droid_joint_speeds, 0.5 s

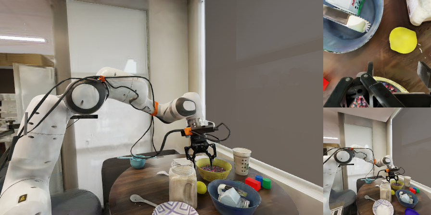R joints 13 16 -10 -95 -17 106 -33, 626 -30 94, -4 -32 -95, -68 70 -21, 69. Camera 160 -561 407, 44 89 -6, 90 -45 -2

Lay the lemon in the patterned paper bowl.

[0.04, -0.04, 0.03, -0.08, -0.07, -0.01, 0.04, 0.20]
